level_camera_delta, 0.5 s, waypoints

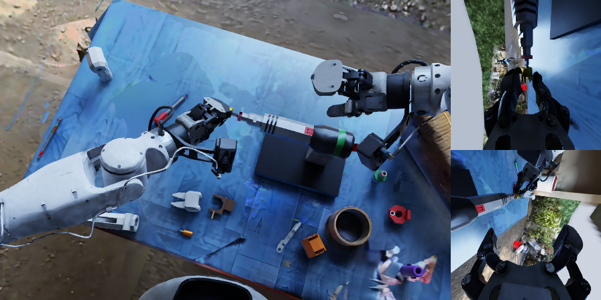R 164 577 286, -88 45 14, -44 -90 8, 120. L -9 707 314, 70 37 62, -12 91 -41, 21. Camera 857, 0 95 31, 100 0 0

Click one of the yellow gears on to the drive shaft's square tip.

R500500500500500500501 L506497492500502500479
